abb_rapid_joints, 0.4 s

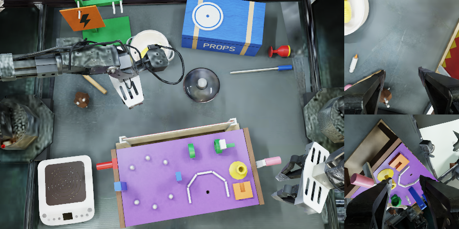R joints 38 -31 37 -4 53 -107, -178 -218 224, -27 41 -87, -79 43 45, 41. L joints 13 1 20 1 64 -10, 89 134 127, 2 -5 -100, -92 -39 0, 51. Camera -163 12 949, 21 1 -98, -2 -100 -1
T_ROB_R: MoveAbsJ [38.1,-30.9,37.2,-4.1,53.1,-107.3], vmax, fine, tool0;
T_ROB_R: g_MoveTo 41.2;
T_ROB_L: MoveAbsJ [13.4,0.9,20.3,0.9,64.2,-10.2], vmax, fine, tool0;
T_ROB_L: g_MoveTo 50.9;

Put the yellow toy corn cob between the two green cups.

T_ROB_R: MoveAbsJ [36.3,-31.7,39.0,0.0,46.0,-99.2], vmax, fine, tool0;
T_ROB_R: g_MoveTo 41.6;
T_ROB_L: MoveAbsJ [22.1,11.2,9.8,-0.1,67.1,-6.0], vmax, fine, tool0;
T_ROB_L: g_MoveTo 51.0;
